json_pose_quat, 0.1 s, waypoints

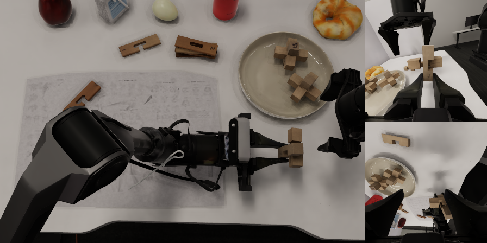R 296 -232 134, 9 22 -97, -99 10 -6, 91. L 250 -156 83, 5 -99 -15, -98 -3 -18, 19. Camera -1 26 859, 37 0 -93, 4 -100 1
{"right": {"position": [0.296, -0.232, 0.134], "rotation": [0.107, -0.669, 0.733, 0.053], "gripper": 0.091}, "left": {"position": [0.250, -0.156, 0.083], "rotation": [0.403, 0.501, -0.569, 0.512], "gripper": 0.019}}

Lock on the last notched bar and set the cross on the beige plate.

{"right": {"position": [0.266, -0.204, 0.156], "rotation": [0.102, -0.686, 0.719, 0.044]}, "left": {"position": [0.254, -0.152, 0.079], "rotation": [0.402, 0.511, -0.564, 0.509], "gripper": 0.006}}
